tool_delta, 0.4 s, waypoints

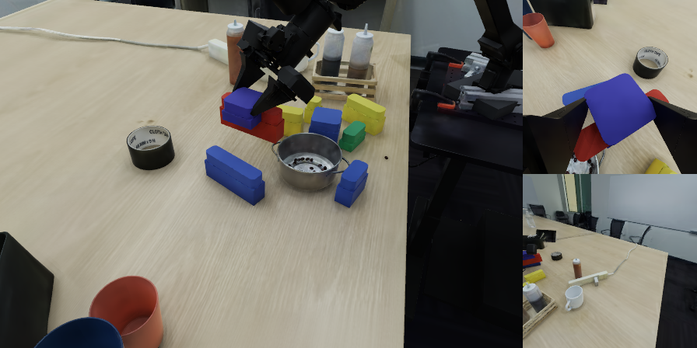R -25 314 551, -65 68 -34, -47 -1 88, 65. Camera 458, 0 66 75, 100 0 0

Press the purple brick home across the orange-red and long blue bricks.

R511476514493500507459
